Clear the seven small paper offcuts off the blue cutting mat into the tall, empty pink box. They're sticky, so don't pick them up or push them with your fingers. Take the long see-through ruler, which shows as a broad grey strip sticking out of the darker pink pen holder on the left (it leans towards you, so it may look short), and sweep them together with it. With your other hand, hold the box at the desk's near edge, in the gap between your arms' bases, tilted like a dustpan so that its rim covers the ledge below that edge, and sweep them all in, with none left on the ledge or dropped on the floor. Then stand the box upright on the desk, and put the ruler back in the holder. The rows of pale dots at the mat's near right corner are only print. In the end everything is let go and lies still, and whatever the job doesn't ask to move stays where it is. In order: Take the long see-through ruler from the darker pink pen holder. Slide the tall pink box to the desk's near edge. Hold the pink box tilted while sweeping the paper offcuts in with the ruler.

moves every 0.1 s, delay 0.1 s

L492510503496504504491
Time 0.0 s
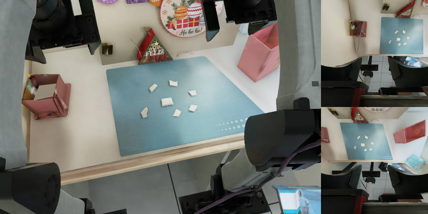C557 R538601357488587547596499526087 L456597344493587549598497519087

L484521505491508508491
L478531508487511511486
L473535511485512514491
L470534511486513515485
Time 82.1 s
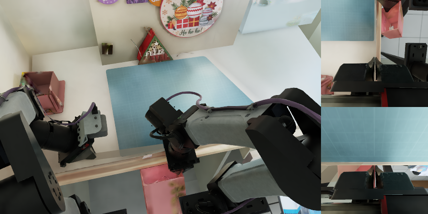C557 R518687313495599515597501526003 L462662318571570510518495402001

L502506502
L500504501
L500504501
L500504500
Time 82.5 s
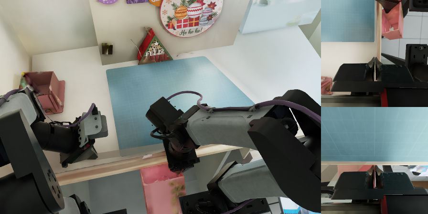C557 R518687313495599516596501527003 L463662319572568510518496402001

L500504500
L500503500
hold
hold
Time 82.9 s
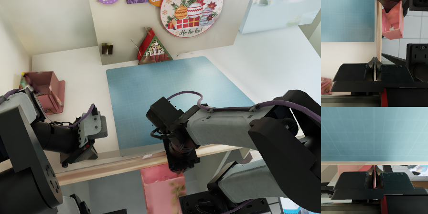C557 R518687313495599515596501526003 L463663319573568510517496402001

hold
hold
R500500501 L500501497
R502500501 L499503495
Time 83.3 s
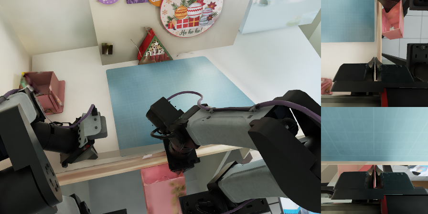C557 R518687313495599515596501526003 L463663319573568510516496401001

R502500501 L500503492
L500503490
R500499502 L500502489
R499499502 L500501489
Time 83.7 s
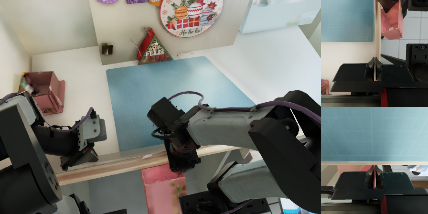C557 R518687313495599515596501526003 L463664317574566510517496402001

L500500489
L500499491
L500499492499501503499
L500498493498501503499
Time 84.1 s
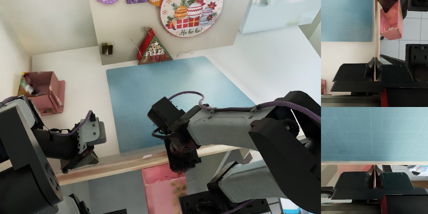C557 R519687313495599515596501527003 L463665316575566511518496402001

R499500502 L499498493498501503499
R499500502 L499498494498501502499
R499499502 L499498495
R499500502 L500498495
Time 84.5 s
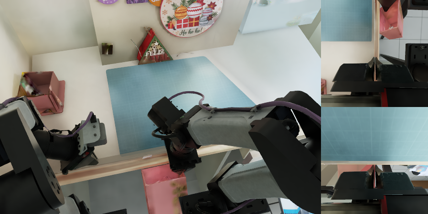C557 R519687313495599515596501527003 L463665316574567511518497402001

R499500502 L501498495
R499500502 L501498496
R499500501 L501498498
hold
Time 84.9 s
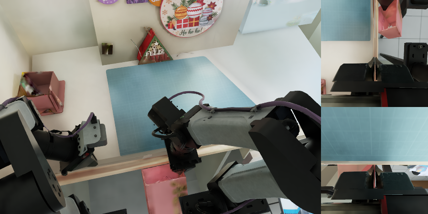C557 R519687313495599515596501527003 L463665315573567510517496402001

hold
hold
L499500502
L499500502
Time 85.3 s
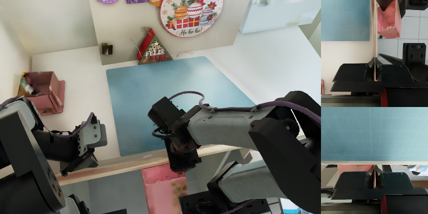C557 R519687313495599515596501527003 L463665314573567509517495402001

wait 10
L498495499501497502499
L496491496501494503499
L495488492501491504499
L495488487498489504499
L497492484495488502499
L500496482493488501499
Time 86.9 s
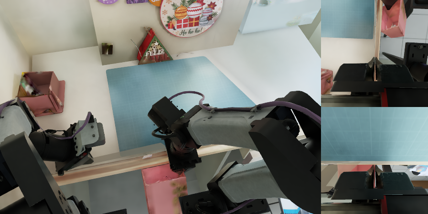C557 R519687313495599515596501527003 L460660315569570519524502403001

L501499481493487500499
L503501481493488500499
L504503484494491499499
L505504487494495498499
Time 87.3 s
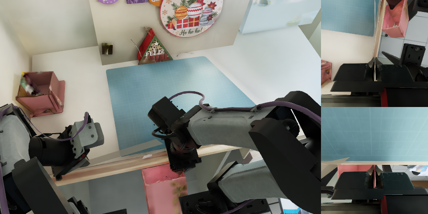C557 R519687313495599515596501527003 L459658312565572525533503406001

L504505489494496498499
L504506490494497498499
L504506491495497498499
L504506491495497498499
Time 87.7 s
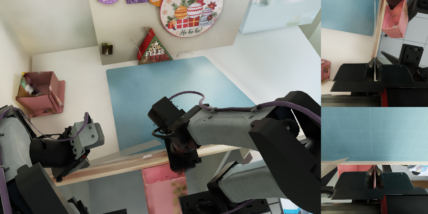C557 R519687313495599515596501527003 L459658311564572525535501406001

L503504493496498499499
L501502496
L501501498
hold
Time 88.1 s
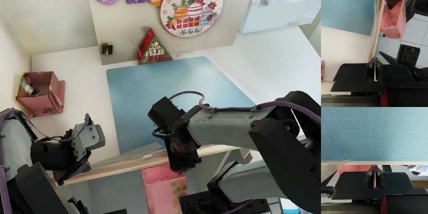C557 R519687313495599515596501527003 L460659310565573523537497407001

hold
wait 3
L500502501
L500505501
L501507501
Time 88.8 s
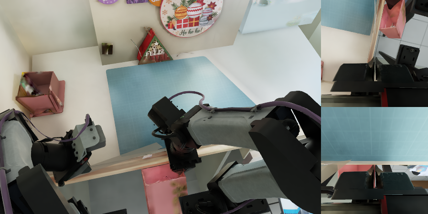C557 R519687313495599515596501527003 L460660309565573523537497407001

L501507502
L502506505
L503504508503500502499
L504503510504500502499
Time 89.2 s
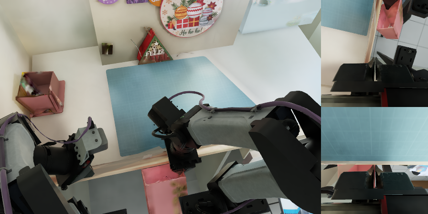C557 R519687313495599515596501527003 L462661307566572521537493407001

L504502512505499502499
L505502512505499502499
L505501513505499501499
L503500513505499501499
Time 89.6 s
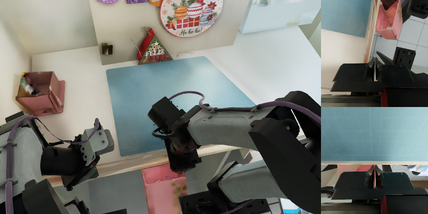C557 R519687313495599515596501527003 L465662307565573520537493407001

L502501512505499500499
L502502511505499500499
L503503509506499500499
L503503508506500501499
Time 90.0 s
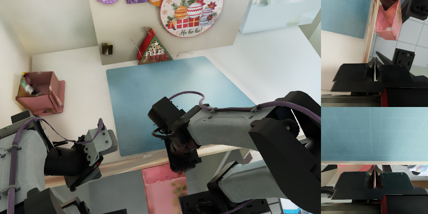C557 R519687313495599515596501527003 L466663306565574520537492408001

L501502509507500501499
L499501511507500500499
L498500512506500500499
L498499513506500500499
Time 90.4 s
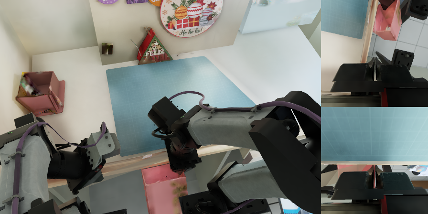C557 R519687313495599515596501527003 L467664305565574520538492408001

L498499513507501500499
L498499513507500500499
L499499512506500500499
L500499508504500500499
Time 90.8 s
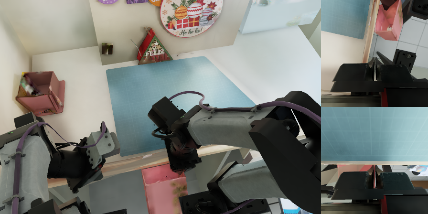C557 R519687313495599515596501527003 L467664307564574522538495408001

L500499505
L500499504
L500499504
L500499504
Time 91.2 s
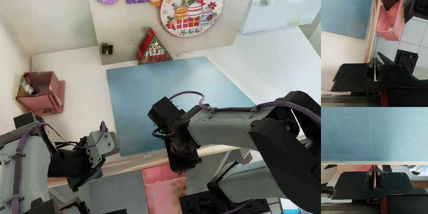C557 R519687313495599515596501527003 L467664307564573523538496407001

L500499503
L500499503
hold
L499501498
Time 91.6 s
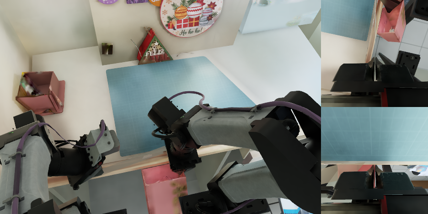C557 R519687313495599515596501527003 L467663309565572525538498408001

L499501497
L499501497
L499501497
L499501497
L499501497
L499501497
L499501497
L499501497
L499501497
L499501497
L500496498499501500499
L500492498
L500488500
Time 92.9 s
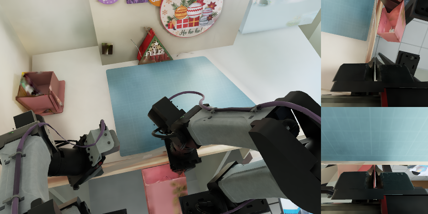C557 R519687313495599515596501527003 L467664308565572524538497408001

L500483504501500498499
L500484509502500498499
L501487512502500498499
L501490513501500497499
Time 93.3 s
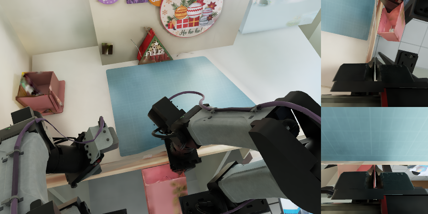C557 R519687313495599515596501527003 L466661309564573524538498408001

L501492515501500497499
L500495515501499497499
L501498514502499497499
L501501514504499498499
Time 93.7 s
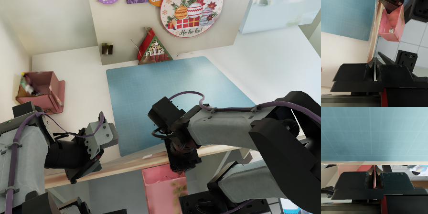C557 R519687313495599515596501527003 L466661310564573522537495407001

L500502514505499498499
L500502512505499498499
L501505509503499498499
L502507507503499497499
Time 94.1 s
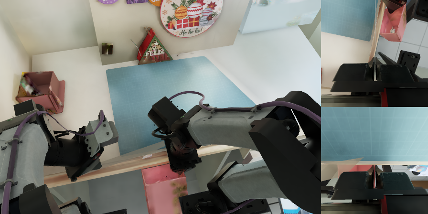C557 R519687313495599515596501527003 L466661312564573523537496407001

L503506506502499497499
L502505506503499497499
L502503506503499498499
L502502506502499498499
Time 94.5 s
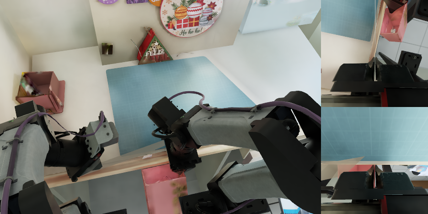C557 R519687313495599515596501527003 L466663312564573523537496407001

L502502506502499498499
L502502506502500498499
L502501505503500498499
L501500505
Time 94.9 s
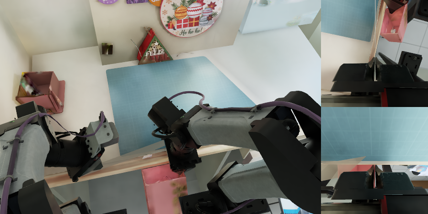C557 R519687313495599515596501527003 L466663313565573523537496407001

L500499504
L500499504
L501499503
L501499503
L499500501
L497501499
L496502498501500500499
L495503497
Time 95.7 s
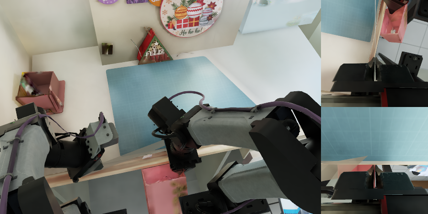C557 R519687313495599515596501527003 L466664312566572524538496408001

L495502496
L495503494
L496503492
L496503491
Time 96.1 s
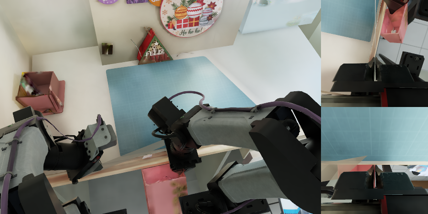C557 R519687313495599515596501527003 L466664312566570525538497408001

L497503489498501503499
L498503488498501503499
L498504486498502503499
L499504485497502503499
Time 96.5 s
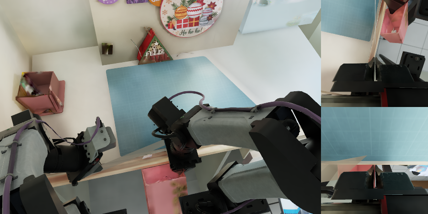C557 R519687313495599515596501527003 L466665312567570527538498408001

L500504484497502503499
L501504483496502503499
L500503484496501502499
L499503486495501502499
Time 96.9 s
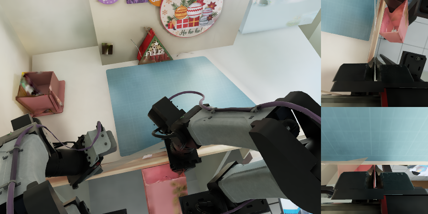C557 R519687313495599515596501527003 L466666310566570528538500408001

L499502486495501502499
L500502487494502502499
L500502487494501502499
L500502487494501502499
L500502487494501502499
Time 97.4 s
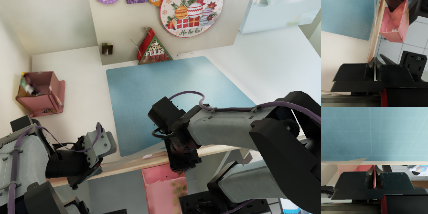C557 R519687313495599515596501527003 L466666310566570528538501408001

L500502487494501501499
L501501489495501501499
L502500494
L503498498
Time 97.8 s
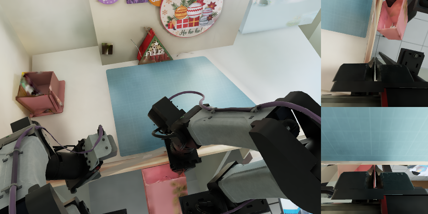C557 R519687313495599515596501527003 L465667307564573524537498407001

L503498500
L502498501
L502498502
L502499502
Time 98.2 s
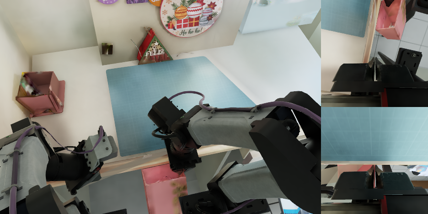C557 R519687313495599515596501527003 L465667306564573523537497407001

L501499503
L501499503
L501499502
L501499502
L501499502
L501499502
hold
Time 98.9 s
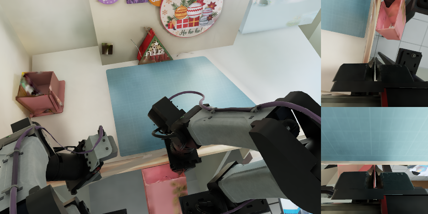C557 R519687313495599515596501527003 L466666307565573523537497407001

hold
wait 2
R500500500504500500498 L497499503497501498499
R500501500507500501498 L495498505494502495499
R501501501510501502498 L493497508492503493499
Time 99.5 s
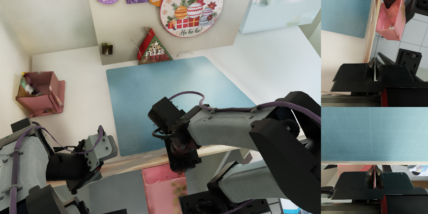C557 R519687313495599516596501527003 L466667307566572522537495407001

R501500504512501503498 L491494510492504493499
R501499506513502502497 L491493509492504494499
R500499507514502502498 L492491508492505494499
R499499508511502502498 L495493509490505493499
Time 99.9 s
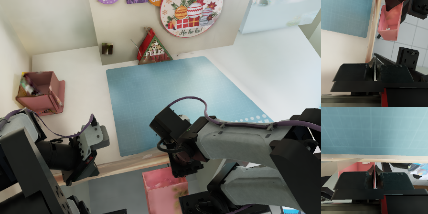C557 R519688311492597524596501528003 L463667310572568513533484407001

R499499508508503501498 L498494510489507494499
R499498509505503501498 L500495513488508495499
R498498508505502501498 L502495513489508496499
R498498507504502500498 L502496508490506497499
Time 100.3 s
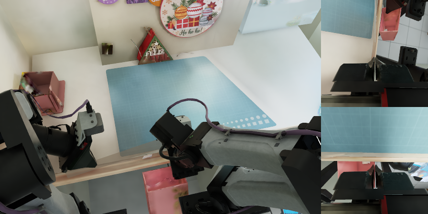C557 R519688312491596528596500528003 L462666316576565504526475407001

R499498506504502500498 L503496504490505497499
R499498505503501500498 L504496501489504497499
R499499504 L504497502489504498499
R498499503 L503497501490504498499
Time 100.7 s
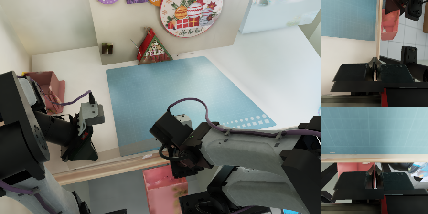C557 R520688313492595530596499526003 L462667321577564497520471407001

R498499502 L504498499491503499499
L506499498492503500499
L506500496493503501499
L504500496494502501499
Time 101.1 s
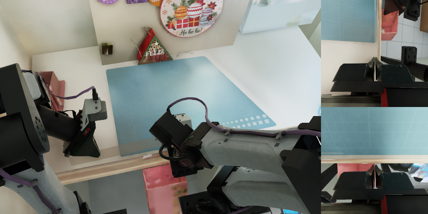C557 R519688314492595531597499526003 L464667322577563492517468407001

L501500497494500501499
L499500497495500501499
L499500497495500501499
L499500497495500500499
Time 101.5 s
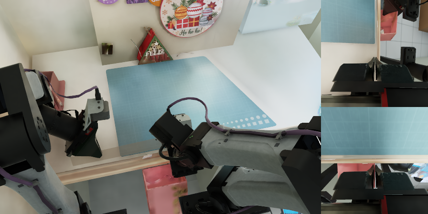C557 R519688313492595531596499526003 L464667322577563491516467407001

L499500497495500500499
L499499497496500501499
L499499497497501501499
L500499496
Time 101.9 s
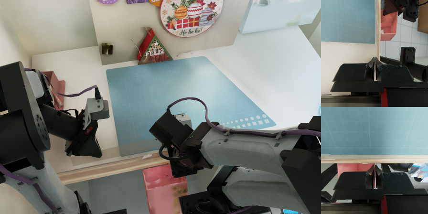C557 R519688313492595531596499526003 L464667322577563490517465408001

L499499497
L499500497
L499500498
hold
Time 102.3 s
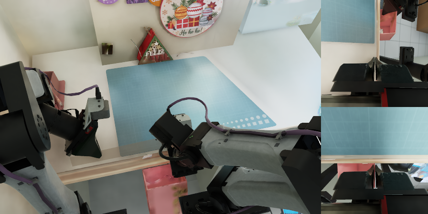C557 R519688313492595531596499526003 L464667322577563489516464408001

hold
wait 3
L500504500
L500507499
L499510499500501502499
